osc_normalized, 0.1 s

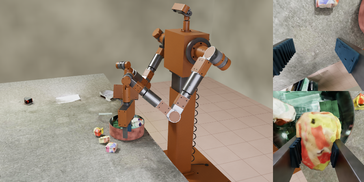R 417 20 124, 18 33 -93, 88 -48 0, 31. L 509 340 140, -1 0 -100, -57 -82 0, 65. Camera 941 1680 888, -32 -88 -34, -94 34 0

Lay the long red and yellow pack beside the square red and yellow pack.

[0.133, -0.025, -0.003, -0.013, -0.002, -0.020, 1.00, 0.000, 0.000, 0.000, 0.000, 0.000, 0.000, -0.49]
